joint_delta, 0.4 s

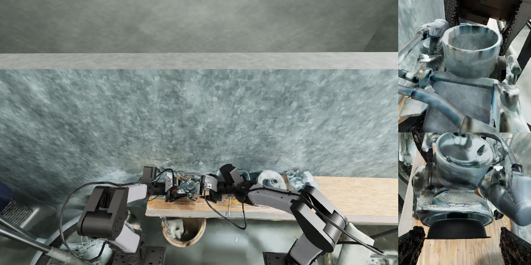R joints 44 99 51 8 -27 -33, 265 52 97, 18 80 -57, 98 -9 18, 74. L joints -2 92 32 0 68 58, 263 142 88, 14 -94 -31, -99 -15 0, 54. Camera -88 40 869, 68 5 -73, 4 -100 -2

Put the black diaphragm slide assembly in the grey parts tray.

R500503499498495489501 L500500500500498500460
